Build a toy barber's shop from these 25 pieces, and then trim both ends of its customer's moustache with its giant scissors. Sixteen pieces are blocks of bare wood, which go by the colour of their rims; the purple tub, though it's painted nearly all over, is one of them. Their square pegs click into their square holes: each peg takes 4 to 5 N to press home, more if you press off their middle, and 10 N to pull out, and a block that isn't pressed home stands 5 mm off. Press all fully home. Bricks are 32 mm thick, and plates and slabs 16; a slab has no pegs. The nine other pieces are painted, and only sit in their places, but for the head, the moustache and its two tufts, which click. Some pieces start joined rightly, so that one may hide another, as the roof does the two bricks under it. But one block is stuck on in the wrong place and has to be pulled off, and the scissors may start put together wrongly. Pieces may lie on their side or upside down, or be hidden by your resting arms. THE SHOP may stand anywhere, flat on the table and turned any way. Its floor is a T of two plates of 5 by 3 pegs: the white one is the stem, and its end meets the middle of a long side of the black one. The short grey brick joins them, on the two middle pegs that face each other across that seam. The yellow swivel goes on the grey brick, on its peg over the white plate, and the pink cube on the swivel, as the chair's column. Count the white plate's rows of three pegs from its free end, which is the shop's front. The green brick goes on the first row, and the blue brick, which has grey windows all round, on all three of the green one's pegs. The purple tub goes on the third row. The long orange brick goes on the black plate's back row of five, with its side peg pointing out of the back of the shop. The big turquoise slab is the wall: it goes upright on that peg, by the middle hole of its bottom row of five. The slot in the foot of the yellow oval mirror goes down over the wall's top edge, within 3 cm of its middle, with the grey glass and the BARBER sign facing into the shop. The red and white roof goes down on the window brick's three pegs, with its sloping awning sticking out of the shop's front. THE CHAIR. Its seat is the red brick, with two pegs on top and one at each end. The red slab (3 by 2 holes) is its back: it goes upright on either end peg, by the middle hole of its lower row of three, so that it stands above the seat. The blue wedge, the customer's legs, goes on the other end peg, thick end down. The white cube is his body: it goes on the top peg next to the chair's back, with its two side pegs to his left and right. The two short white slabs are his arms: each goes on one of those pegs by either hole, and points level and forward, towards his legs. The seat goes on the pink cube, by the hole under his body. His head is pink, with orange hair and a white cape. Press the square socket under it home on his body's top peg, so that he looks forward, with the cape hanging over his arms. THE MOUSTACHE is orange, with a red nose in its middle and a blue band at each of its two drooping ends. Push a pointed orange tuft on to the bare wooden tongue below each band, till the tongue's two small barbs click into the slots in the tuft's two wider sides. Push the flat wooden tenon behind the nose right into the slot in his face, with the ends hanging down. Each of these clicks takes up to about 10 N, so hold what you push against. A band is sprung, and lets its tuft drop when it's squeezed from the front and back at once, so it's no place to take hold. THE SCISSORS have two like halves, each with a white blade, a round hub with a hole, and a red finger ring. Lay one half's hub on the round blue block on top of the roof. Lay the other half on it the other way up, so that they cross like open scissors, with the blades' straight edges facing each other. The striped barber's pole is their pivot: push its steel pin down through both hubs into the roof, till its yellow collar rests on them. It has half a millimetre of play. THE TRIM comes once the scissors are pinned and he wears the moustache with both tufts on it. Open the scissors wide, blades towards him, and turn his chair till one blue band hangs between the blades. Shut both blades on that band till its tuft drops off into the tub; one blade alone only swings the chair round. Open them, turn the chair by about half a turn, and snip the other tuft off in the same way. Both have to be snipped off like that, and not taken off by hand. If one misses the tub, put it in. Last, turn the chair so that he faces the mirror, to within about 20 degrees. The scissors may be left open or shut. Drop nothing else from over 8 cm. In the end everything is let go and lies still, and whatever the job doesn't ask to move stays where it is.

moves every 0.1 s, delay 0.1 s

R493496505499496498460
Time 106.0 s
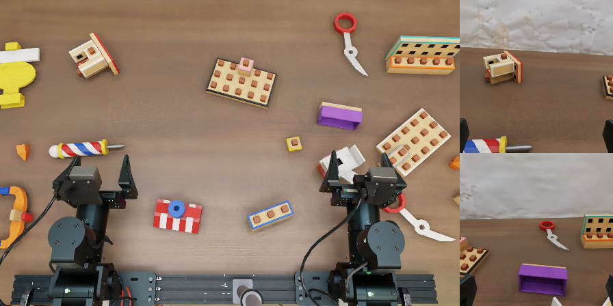C572 R565679308507504600600500493095 L441685308502514599600495499096

R486493510498492496460
R480494516496488493460
R475487520497485491474
R472481524498483490483
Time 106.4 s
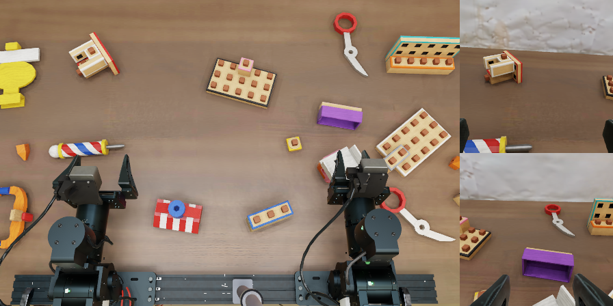C572 R563684310504515599600497497047 L441685308502514599600495499096

R470480526498481489500
R469480528498481489500
R469482528498480489500
R468486528497480489500
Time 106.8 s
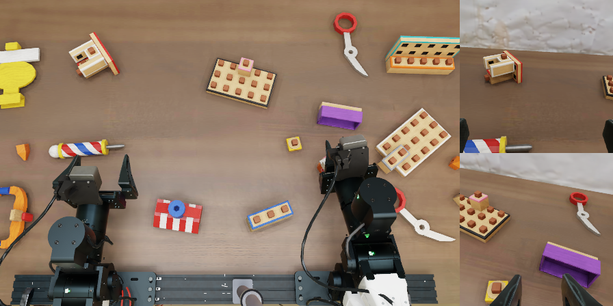C572 R555687318488532594598488516031 L441685308502514599600495499096

R469491527495480490500
R469497525492480490500
R469500523490480489500
R469505520488480489500
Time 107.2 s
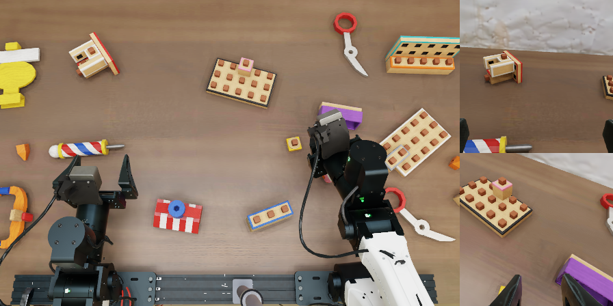C572 R547689327476545586592481535031 L441685308502514599600495499096

R470511518485480489500
R471512517485481489500
R471512517485481489500
R471511516485480489500
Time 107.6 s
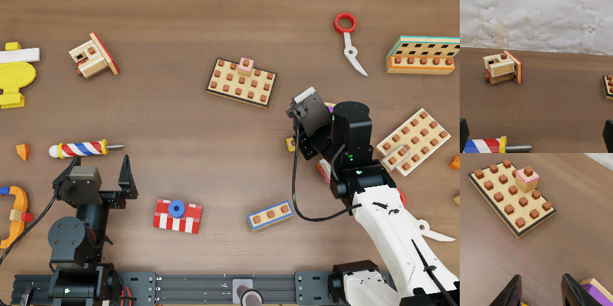C572 R539692335468560573582478553031 L441685308502514599600495499096

R472511515484480490500
R472512514483480490500
R472514512483480490500
R473515511482480489500
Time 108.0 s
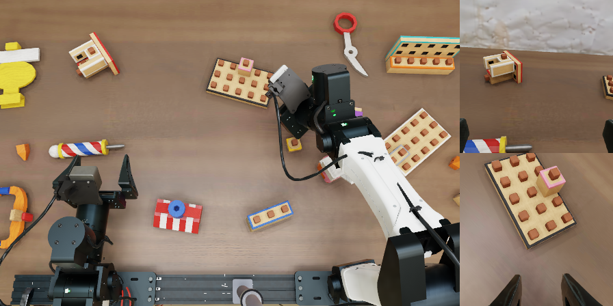C572 R531694344464573558569479570031 L441685308502514599600495499096

R474516509482481489500
R477516510482482488500
R479516509482483487500
R481516507481483487500
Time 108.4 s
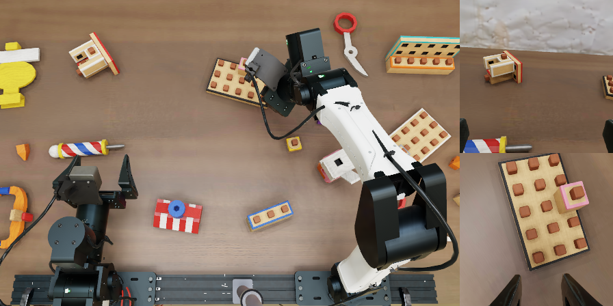C572 R523697352464584541553482583031 L441685308502514599600495499096

R482517504481483487500
R490515495484488491500
R493514490485489492500
R494512489485490492500
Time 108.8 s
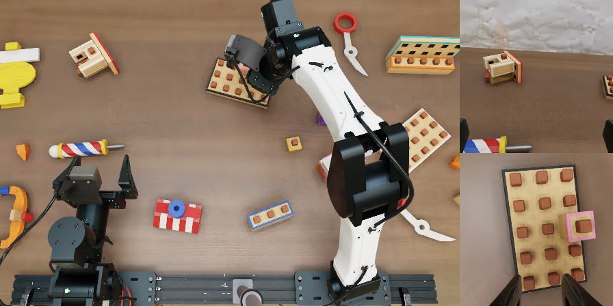C572 R517700359468591526540488591031 L441685308502514599600495499096

R494508494489492494500
R493513492489493495500
R495516488489494495500
R494514492491494496500
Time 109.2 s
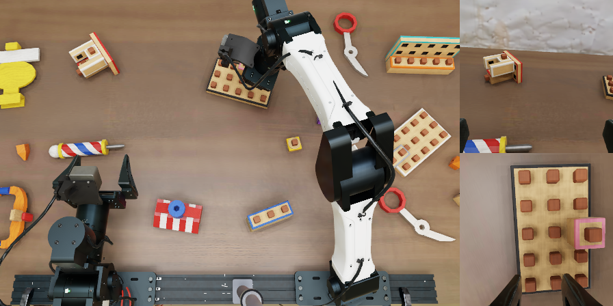C572 R515701360471594518533493594031 L441685308502514599600495499096

R495515492492495496500
R497514490493497497500
R497514491494498498500
R497514492495498499500
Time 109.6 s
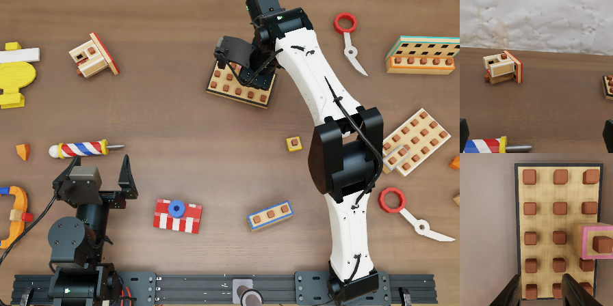C572 R513704360473595514530495595031 L441685308502514599600495499096

R497516493495499499500
R497515493495499499500
R497514493496499499500
R497513493496499499500
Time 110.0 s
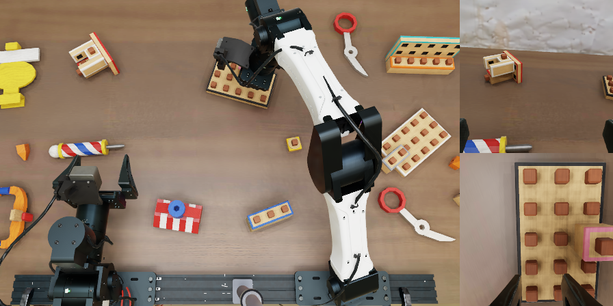C572 R513705360473595513530495595031 L441685308502514599600495499096

R497512493496499499500
R498511493496499499500
R498511492496499499500
R498511492495499499500
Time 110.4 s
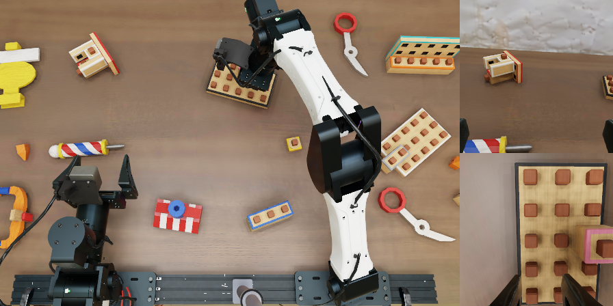C572 R513706360473595513530495595031 L441685308502514599600495499096

R498510492495499499500
R498510492496499499500
R498509492496499499500
R498509492496499499500
R498509493496499499500
R498509493496499499500
R498509493496499499500
R498509493496499499500
R498509493496499499500
R499509493496499499500
R500507494496499499500
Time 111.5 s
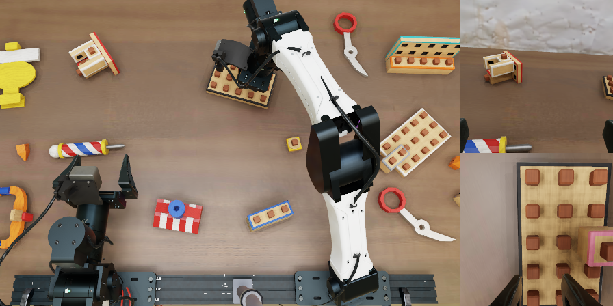C572 R513706360473596513530496595031 L441685308502514599600495499096

R501504495497500500500
R501501496
R500499497
R500499497
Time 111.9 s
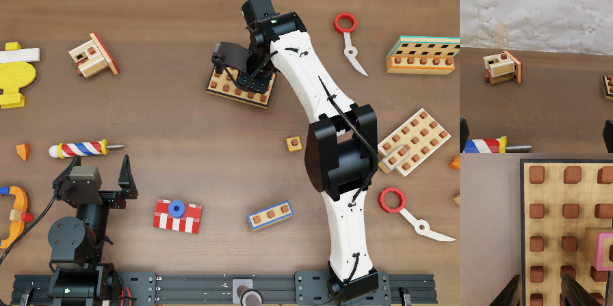C572 R512708359474596511529497596031 L441685308502514599600495499096

R500500497
R500499497
R500499497
R500499497
R500499497
R500499497
R500499497
R500499498
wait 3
R496508500
R493515501
R492517500
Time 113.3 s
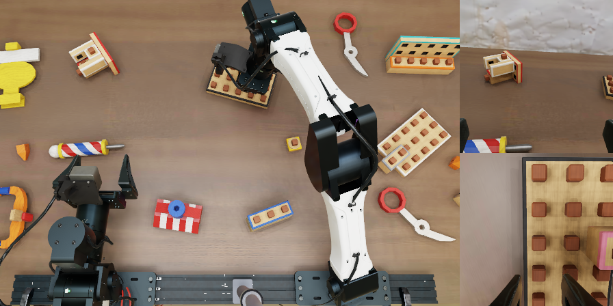C572 R512709359474596510529498596031 L441685308502514599600495499096

R492519502
R492518503
R494516504
R494515504
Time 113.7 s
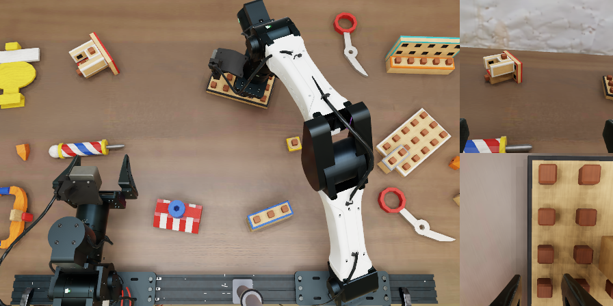C572 R511713358474596508528499596031 L441685308502514599600495499096

R495512504
R495512504
R496512504
R496513503
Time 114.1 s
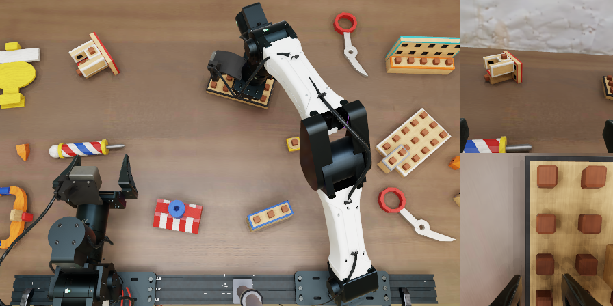C572 R510716359474596509528499596031 L441685308502514599600495499096

R496512503
R497509502
R497506502
R497505502
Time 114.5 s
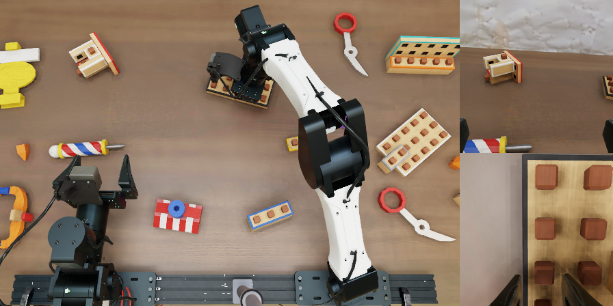C572 R510718359474596509528499596031 L441685308502514599600495499096

R497504501
R498504501
R498504501
R498504501
R498504501
R498504501
R498504501
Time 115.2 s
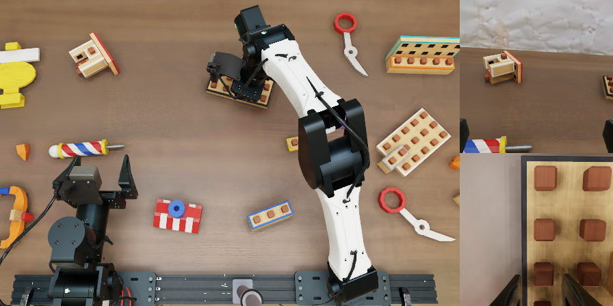C572 R509718359474596509529498596031 L441685308502514599600495499096

R498503501
R499503500
hold
hold
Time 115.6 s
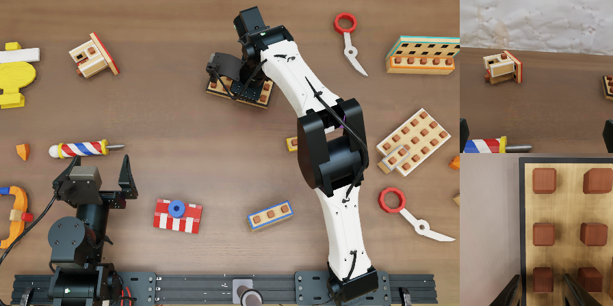C572 R509719359474596510529498596031 L441685308502514599600495499096

hold
hold
R500499500500499500469
R500499500500499500469
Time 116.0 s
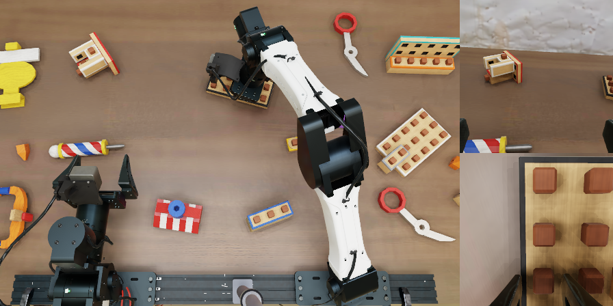C572 R509720359474596510529499596031 L441685308502514599600495499096

R500499500500499500488
R500499500500499500488
R500499500500499500488
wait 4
R501484498 L500499500500500500460
R501469497 L500498500500500500460
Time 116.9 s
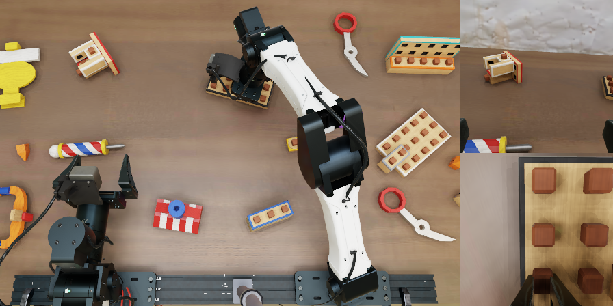C572 R509720359474596509529499596013 L441685308502514599600495499087

R501458497500500500490 L500498500501500500466
R507456489502498495490 L500498500501500500486
R512459479504494490490 L500497500501500500493
R516462475509492485490 L500497500
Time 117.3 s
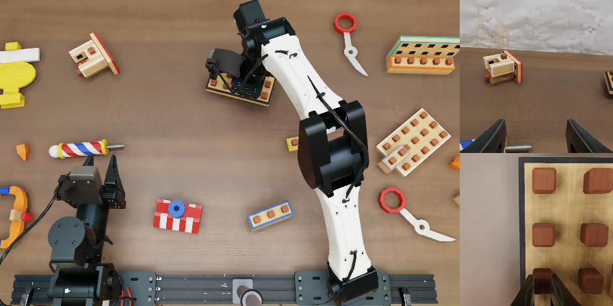C572 R510714357475597507528501596013 L441685308502514599600495499044

R517459478516491483490 L500497500
R520458481519491481490 L500497500
R523459483520491480490 L500497500
R525462485520492479490 L500497500
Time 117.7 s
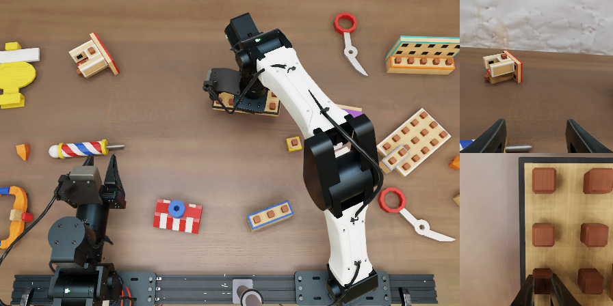C572 R513708346491599509516493598013 L441685308502514599600495499044

R527465483520492478490 L500498500
R528466482520492478490 L500497500
R528465482520492478490 L500498500
R529465481518492478490 L506492503499502498500
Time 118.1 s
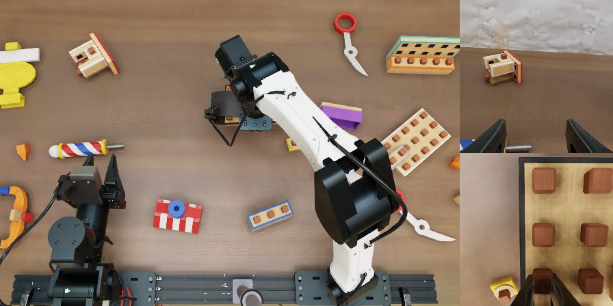C572 R518704337507598517504483598013 L441685308502514599600495499044

R531465479517492477490 L513486507498503496500
R526470487514495482490 L512484507499503495500
R527471485514495481490 L518475510499504493500
R529472483515495479490 L522470513498505490500
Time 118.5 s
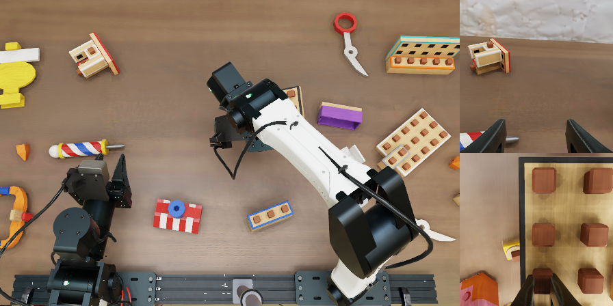C572 R524699328523593527489475596013 L445687309508522597600493494044

R530471478517494477490 L532470518493508488500
R529467478519493477490 L536471520491510486500
R524469489517497484490 L524476514495506489500
R525469490518497484490 L526478512494507488500
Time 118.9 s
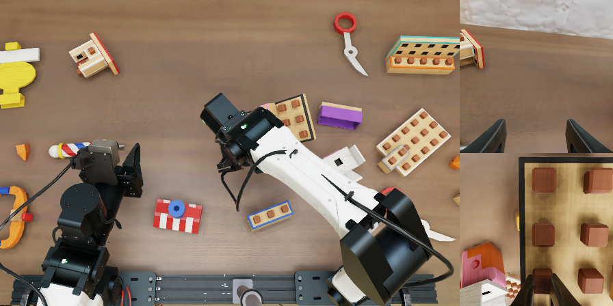C572 R529695319537585538473471592013 L454682314518533593598483487044

R525470488519497483490 L533481511490509487500
R526470483519495481490 L542479514486512485500
R524468483519495482490 L545485514483513485500
R525468487519496483490 L544489510481514485500
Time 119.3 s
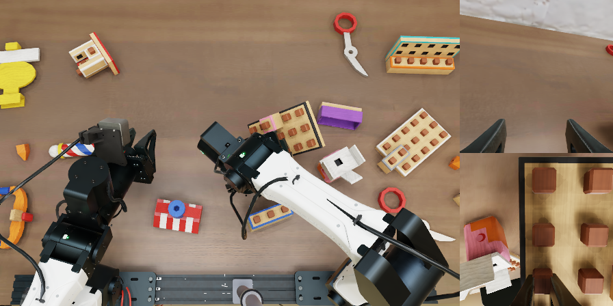C572 R533692313545576547463468587013 L462677318528538588594473482044

R525469489518497484490 L544490506480514485500
R523471491516497486490 L545489501480514485500
R520472493515498488490 L547492496479515485500
R517475497514499491490 L547494490479515485500
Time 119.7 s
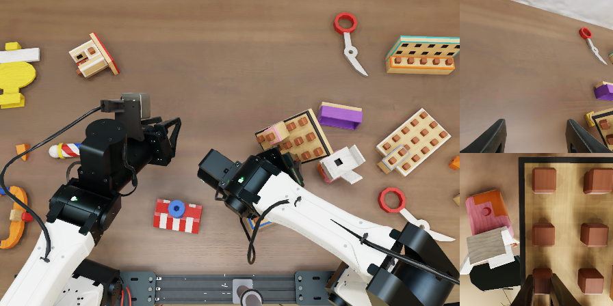C572 R537689307551565556452467582013 L476674323546551573586455476044

R514478501512500494490 L546494487479514485500
R513480503511501495490 L545493484480513485500
R511481503510500496490 L545492484480513485500
R511481503510500497490 L544491484481513486500
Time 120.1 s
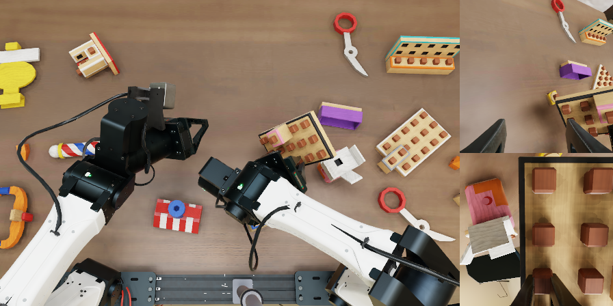C572 R538687306553561558451466580013 L490673321562556555576440475044

R510482503510500497490 L544490485481513486500
R510482503509500497490 L545488485482513485500
R510483503509500497490 L545487486483513485500
R510483503509500497490 L532489489488509489500
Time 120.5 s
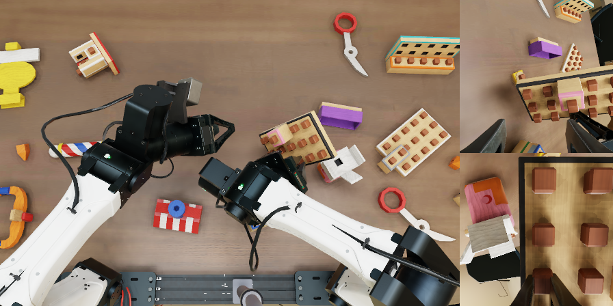C572 R538687306553561559451466580013 L503672318575555536565427478044

R510483503509500497490 L529488490488508490500
R510483503509500497490 L527487491489508490500
R510483503509500497490 L524488493491507491500
R509484503508500497490 L522491493492507492500
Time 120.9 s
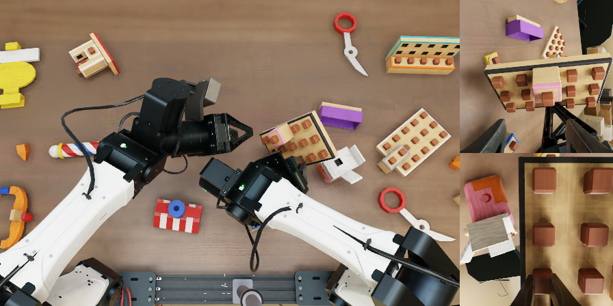C572 R539687306553561559451466580013 L510671315581553525558420483044

R506488503507500497490 L521492494493506493500
R504493503504500497490 L521491496495506494500
R503496503503500497490 L519491497496505494500
R502496502503500498490 L516492499498503495500
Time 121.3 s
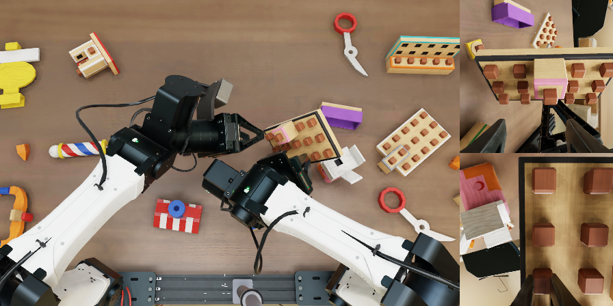C572 R540683306554557562451462578013 L515671314585551517553416487044

R502497502502500498490 L514493501499502496500
R502497502502500498490 L514495502500501497500
R501497502 L514496502
R501497502 L513496503
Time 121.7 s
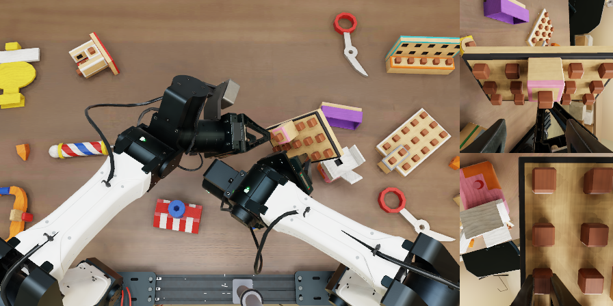C572 R541683307554557562451462578013 L518672313586549514551415488044

R501497502 L510495504
R501497502 L506495504
R501497502 L505494504
R501498502 L505493504
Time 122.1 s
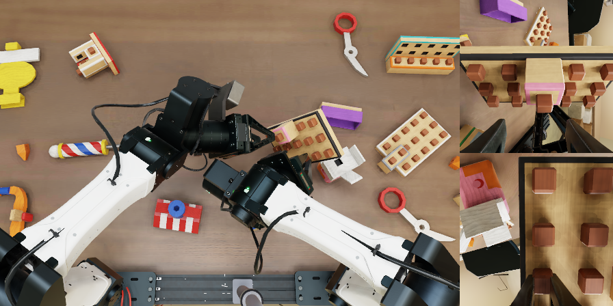C572 R541683307554556562450462578013 L520672313586548514550414488044

R500499502 L504494503
L504494503
L504494503
L504494503
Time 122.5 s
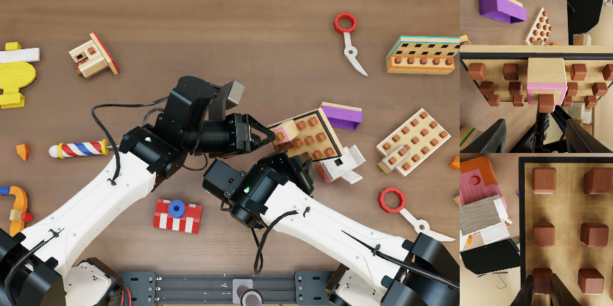C572 R541682307555555563450461577013 L520672313586548514550414488044

L504494503
L504494503
L504494503
L504495502
L503498501
hold
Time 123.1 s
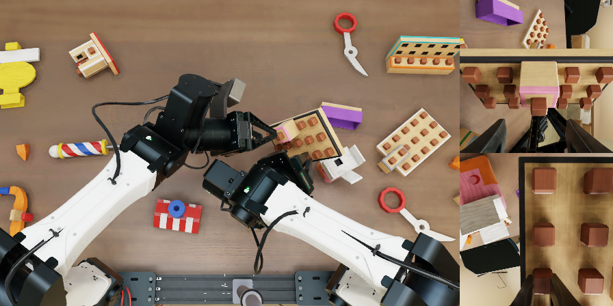C572 R541682307555555563450461577013 L521671314587548514549414487044

hold
hold
hold
hold
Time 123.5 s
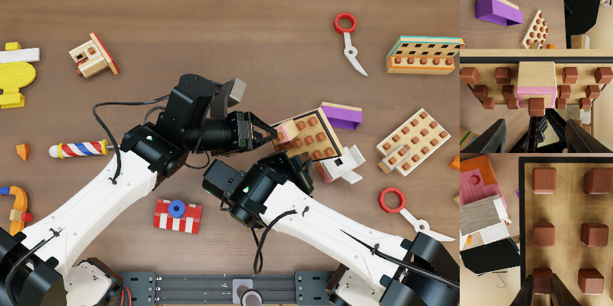C572 R541683307555555563450462577013 L521671314587547514549414487044

hold
L508502503
L515504505
L515504505
L513505504
L510503504
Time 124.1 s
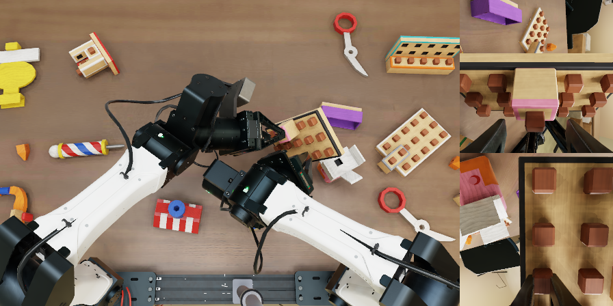C572 R541683307555555563450462577013 L525673314587548513550414487044

L510503504
L510503504
L507502503
L507501503
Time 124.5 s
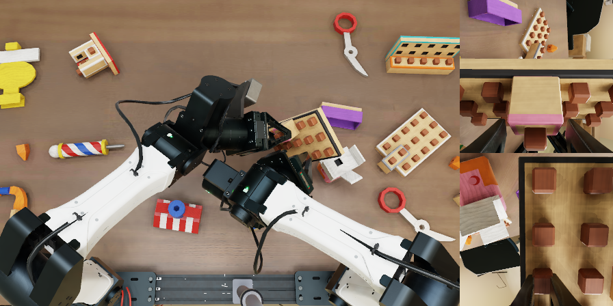C572 R541683307555555563450461577013 L529674315587548513550414488044

L504500502
L503499502
L501499502
hold
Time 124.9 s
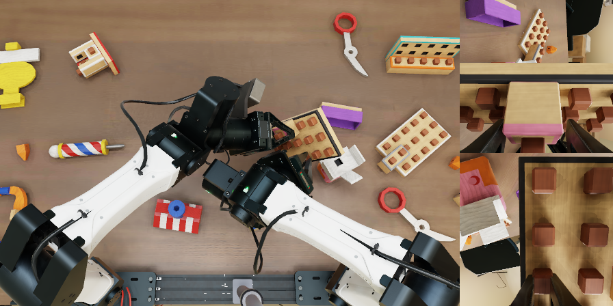C572 R541683307555555563450461577013 L530675315587548514549414487044

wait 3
L498501503498500500500
L496502505
L495503507496500501500
L494503504496501501500
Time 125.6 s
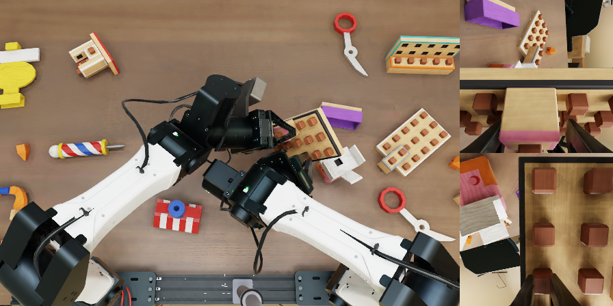C572 R541683307555555563450461577013 L531675316587548514549414487044

L494503503496500501500
L494504499497501501500
L497502499499501500500
L498500501501500500500
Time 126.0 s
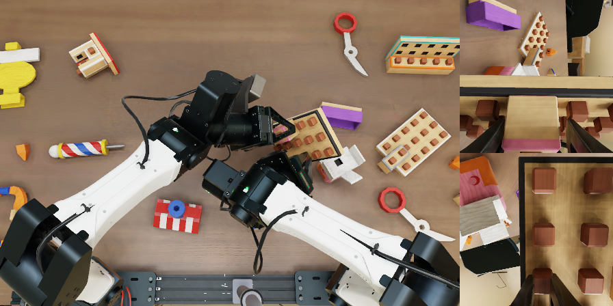C572 R541683307555555563450461577013 L530674318587548514549414488044

L498500501
L498500501
L498500501
L498501501
L497501501
L497501501
L497501501
L498501501
L497501501
L497501501
L497501501
L498501501
L498501501
L498501501500500500472
L498501501500500500472
L498499500500501499484
L498499500500501499485
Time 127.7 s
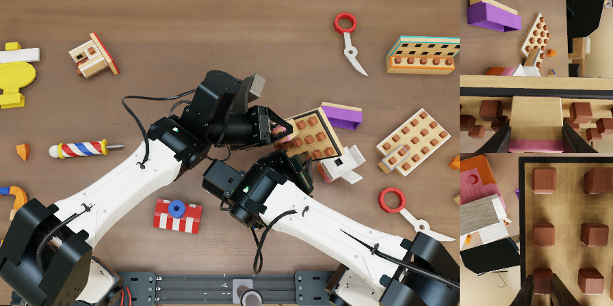C572 R541682307555554563450461577013 L530675318587548514550414489031

L499499500500501499485
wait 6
R504501499499501499490 L499499496499502499490
R507502498498502498490 L499499493497502499490
R510502498498503497490 L499499489496504499490
R512503497497503496490 L499498485494505499490
R515504496496504496490 L498498481493506499490
R518504495496505495490 L498497477492507499490
R519505495496505494490 L497496475492508499490
R521505495495506494490 L496496472491508499490
R518504495496505495490 L495496474492507499490
R516504496496505495490 L493496476493507499490
R512503496497503496490 L493496479494505499490
R510503497498503497490 L492496481496504500490
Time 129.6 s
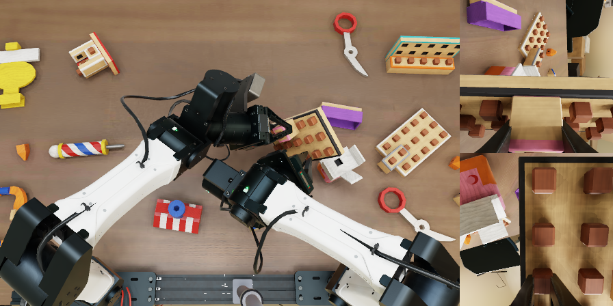C572 R541682307555554563450461577013 L530675318587548513549414489031

R508502497498502498490 L492496483497503500490
R505501498499501499490 L491496486498502500490
R502501499 L491495489499500500490
R500500499500500500490 L491495492500499500490
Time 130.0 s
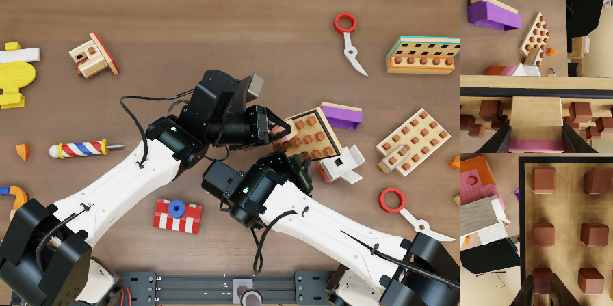C572 R540682307555554564449461577013 L529675318587548514549414489031

L492495492
R502500499 L493495492
R503500499 L494495492
R503500499 L494495492
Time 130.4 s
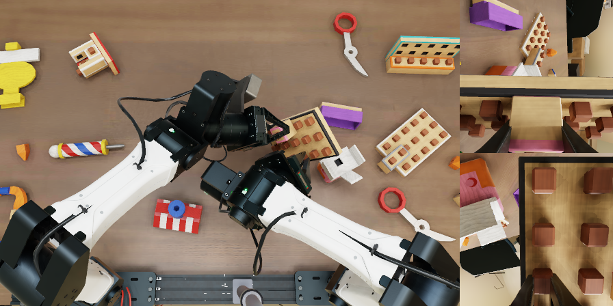C572 R540683307554554564449461576013 L529675318587548514549414489031

R503500499 L494495493
R503500499 L494495492
R504499500 L495495493
R505499500 L496495493
R505500499 L496495493
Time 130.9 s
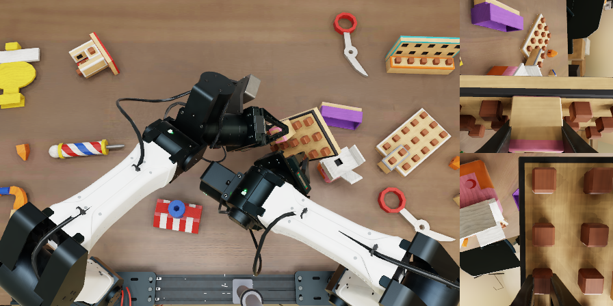C572 R539683307553554565448460576013 L528675318587548515549414489031

R505499499 L496495493
R505499500 L496495493
R505499499 L497495493
R506500499 L498496493
R507500499 L499496493
R507500499 L499496493
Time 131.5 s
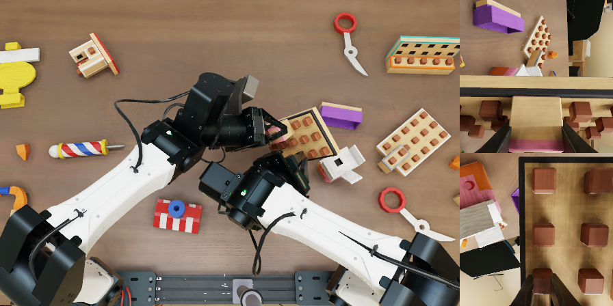C572 R539682307553554565448460575013 L527674318586548516550414489031

R507500499 L499496493
R507500499 L499496493
R507500499 L499496493
R507500499 L499497493
R508500499 L499497494
R508500499 L499497493
R508500499499502499490 L500497493
R509501499498503498490 L506498491497505499490
R511502498498503497490 L512500489495507499490
R516503497497504496490 L511499483493509498490
R521504496496506494490 L509497478491511498490
R524505495495507493490 L508496474490512497490
R528506494494508492490 L507495468489514497490
R530506493493509491490 L505495466488514497490
